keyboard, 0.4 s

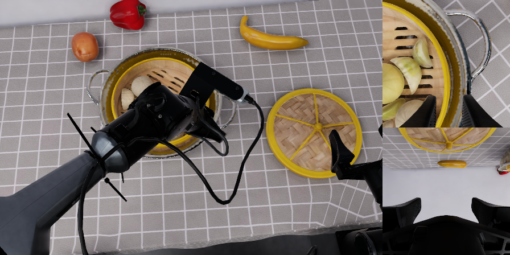R 312 619 210, -16 29 94, -99 -5 -15, 92. L 14 638 254, 23 91 33, 81 1 -58, 19. Camera 800, 0 94 34, 100 0 0

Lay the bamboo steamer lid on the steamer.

R> a4 f10 w10 k11 q1 l2 x18 L> a7 r30 s29 i6 e4 l6 x1
